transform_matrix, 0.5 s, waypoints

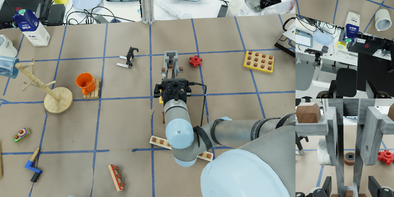R 565 -85 118, 87 0 -50, 0 -100 0, 59. L 670 552 493, 75 10 -65, -24 96 -13, 49. Camera 177 -20 802, 42 4 -91, -2 -100 -5
right matrix: 0.496 0.000 0.868 0.565 -0.002 -1.000 0.001 -0.085 0.868 -0.002 -0.496 0.118; gripper: 0.059
left matrix: -0.610 -0.241 0.754 0.670 -0.253 0.962 0.103 0.552 -0.751 -0.128 -0.648 0.493; gripper: 0.049

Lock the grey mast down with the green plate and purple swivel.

right matrix: 0.497 0.000 0.868 0.566 -0.002 -1.000 0.001 -0.085 0.868 -0.002 -0.497 0.118
left matrix: -0.823 0.040 0.566 0.603 0.079 0.996 0.044 0.625 -0.562 0.081 -0.823 0.333
